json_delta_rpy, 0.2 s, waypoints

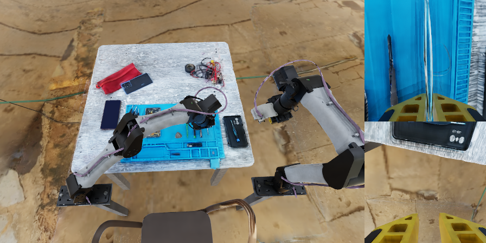R 235 -361 175, 16 2 -99, 96 24 16, 19. L 290 -125 33, 26 -34 -90, 1 -94 35, 5. Camera -170 13 876, 49 -3 -87, -5 -100 0

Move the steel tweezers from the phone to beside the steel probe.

{"left": {"position": {"x": -0.8, "y": -6.7, "z": -6.4}, "rotation": {"roll": -0.5, "pitch": -0.5, "yaw": -0.1}, "grip": 0.00}}
